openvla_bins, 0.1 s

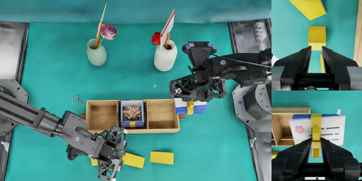R 170 25 706, -2 33 94, 100 -1 2, 16. L -47 214 730, 24 38 89, 22 -92 33, 17. Camera 827, 2 -33 -94

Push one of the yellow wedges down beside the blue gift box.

128 128 128 128 128 128 0 128 128 128 128 128 128 63
